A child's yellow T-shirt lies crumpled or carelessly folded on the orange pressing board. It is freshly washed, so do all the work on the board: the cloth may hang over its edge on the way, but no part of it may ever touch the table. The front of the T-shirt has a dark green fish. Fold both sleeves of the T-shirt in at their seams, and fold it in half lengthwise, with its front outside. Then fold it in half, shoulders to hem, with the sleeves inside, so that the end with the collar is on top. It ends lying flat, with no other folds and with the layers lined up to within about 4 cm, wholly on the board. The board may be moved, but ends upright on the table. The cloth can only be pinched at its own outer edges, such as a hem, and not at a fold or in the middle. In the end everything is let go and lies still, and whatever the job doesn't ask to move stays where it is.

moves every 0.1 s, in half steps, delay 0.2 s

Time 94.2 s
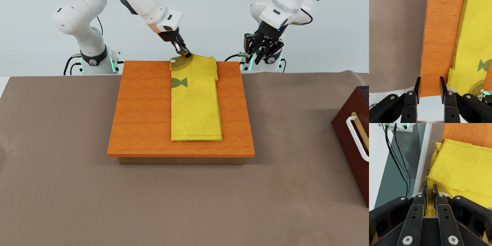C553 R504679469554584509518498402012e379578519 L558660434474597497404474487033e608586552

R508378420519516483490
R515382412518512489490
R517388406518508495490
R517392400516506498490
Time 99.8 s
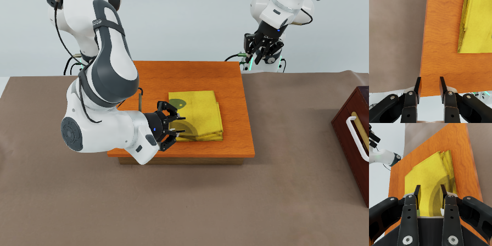C553 R496664371562561549494566425033e424606453 L558660434474597497404474487033e608586552

R415500525480500515500
R415502529478500515500
R409506529476500515500
R397506529471500519500
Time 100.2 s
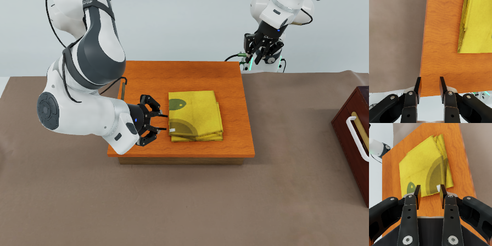C553 R484662371557570543487560421033e421600457 L558660434474597497404474487033e608586552

R415504531478498513500
R411500533478498513500
R405502533476498515500
R393506531473498517500
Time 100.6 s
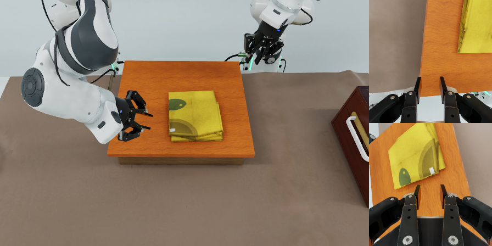C553 R473661371551579535481550416033e418593464 L558660434474597497404474487033e608586552

R415504533478496513500
R413502537478496511500
R407504537478496513500
R395506535473496517500
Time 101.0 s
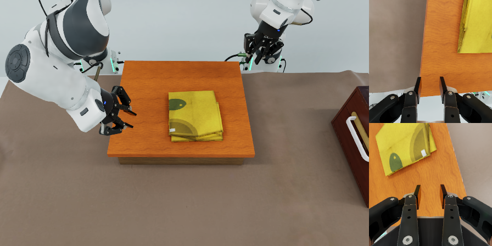C553 R459660372544586525475539411033e412587473 L558660434474597497404474487033e608586552

R415506535480494513500
R419504538480494511500
R425506536482494511500
R425510532482494511500
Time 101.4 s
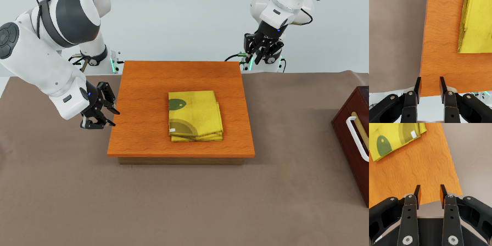C553 R448659372537591517471529409033e408583479 L558660434474597497404474487033e608586552

R433510532484494509500
R443510532486494510500
R457510533488494508500
R465510531490494506500
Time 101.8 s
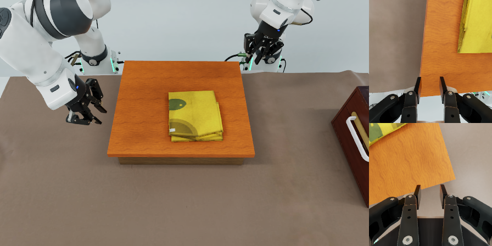C553 R439658373531594510469520407033e403580484 L558660434474597497404474487033e608586552

R469512529490494504500
R469512527492494504500
R469512527492496506500
R469512527492496506500
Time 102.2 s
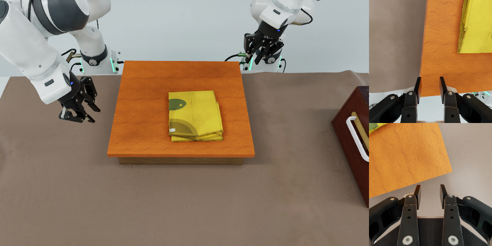C553 R435658373529596507469516406033e400579487 L558660434474597497404474487033e608586552

R469512527492496506500
R475512527492496504500
R481510527494496502500
R487512526496496502500
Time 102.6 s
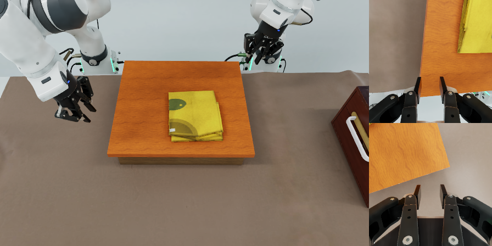C553 R432658373526596505469513406033e399579489 L558660434474597497404474487033e608586552

R489512526496496502500
R489512524496496502500
R489512524496496502500
R493512526
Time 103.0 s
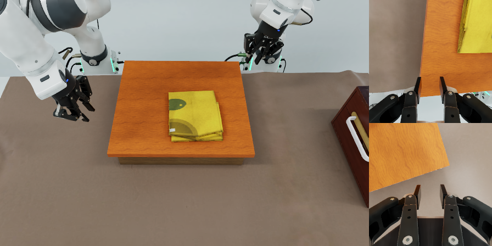C553 R430658374526597503469512406033e397578491 L558660434474597497404474487033e608586552

R495512524
R497510518
R498508510
R498506500
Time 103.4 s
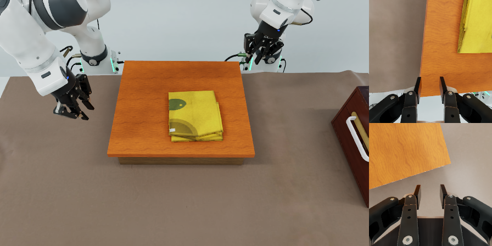C553 R430658376526597502470510405033e395578493 L558660434474597497404474487033e608586552

R500504496
R500502492
R500500492
R500500492
